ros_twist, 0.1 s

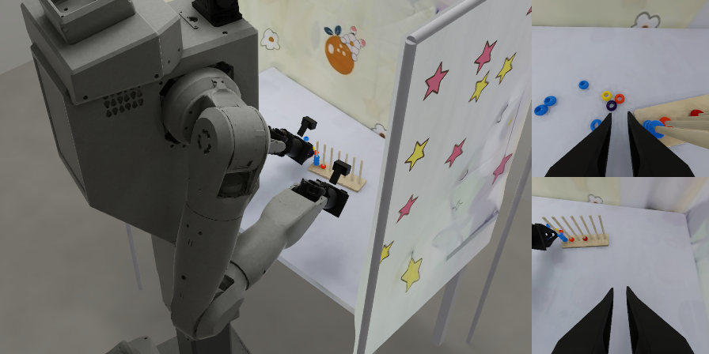R 437 -15 148, 69 26 -67, 35 -94 -1, 19. L 552 298 32, 72 16 -67, 22 -98 -1, 23. Base. Camera -471 -1095 1563, 38 62 -69, 85 -53 0

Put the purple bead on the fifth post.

right_twist: {linear: {x: 0.000, y: 0.000, z: 0.000}, angular: {x: 0.00, y: 0.00, z: 0.00}}
right_gripper: {position: 0.020}
left_twist: {linear: {x: 0.009, y: 0.000, z: 0.007}, angular: {x: 0.00, y: 0.00, z: 0.00}}
left_gripper: {position: 0.024}
cmd_vel: {linear: {x: 0.000, y: 0.000}, angular: {z: 0.00}}
